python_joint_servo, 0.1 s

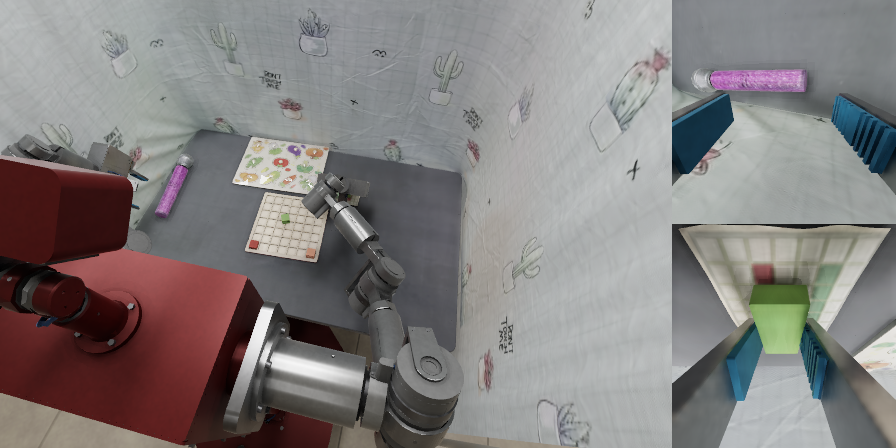R joints 150 -102 25 39 20 -62 55, 609 -159 30, 58 -1 -82, 1 100 -1, 28. L joints 38 107 49 116 42 -125 -34, 374 395 150, 33 1 -94, -94 -3 -33, 74. Camera -36 -268 910, 49 11 -86, 22 -97 0
right.servo_j([2.624, -1.780, 0.431, 0.674, 0.354, -1.086, 0.959])
right.gripper.move(0.028)
left.servo_j([0.665, 1.875, 0.863, 2.027, 0.732, -2.176, -0.592])
left.gripper.move(0.074)

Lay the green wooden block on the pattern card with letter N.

right.servo_j([2.617, -1.790, 0.422, 0.655, 0.348, -1.070, 0.968])
right.gripper.move(0.017)
left.servo_j([0.672, 1.880, 0.863, 2.031, 0.731, -2.175, -0.593])
